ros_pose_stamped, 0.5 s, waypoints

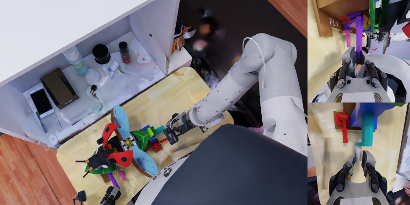R 280 -159 30, 25 49 -84, 96 -6 26, 16. L 195 179 68, 45 -85 -29, -2 -33 94, 17. Camera 131 39 1150, 25 -17 -95, -57 -82 0
right_pose: {position: {x: 0.2802, y: -0.1586, z: 0.0302}, orientation: {x: -0.675, y: -0.680, z: -0.273, w: 0.085}}
right_gripper: {position: 0.0165}
left_pose: {position: {x: 0.1952, y: 0.1795, z: 0.0679}, orientation: {x: 0.792, y: 0.126, z: 0.191, w: 0.566}}
left_gripper: {position: 0.0165}

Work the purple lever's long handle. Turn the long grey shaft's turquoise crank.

right_pose: {position: {x: 0.2769, y: -0.1583, z: 0.0314}, orientation: {x: -0.675, y: -0.682, z: -0.267, w: 0.091}}
right_gripper: {position: 0.0108}
left_pose: {position: {x: 0.1953, y: 0.1775, z: 0.0687}, orientation: {x: 0.792, y: 0.128, z: 0.193, w: 0.566}}
left_gripper: {position: 0.0118}
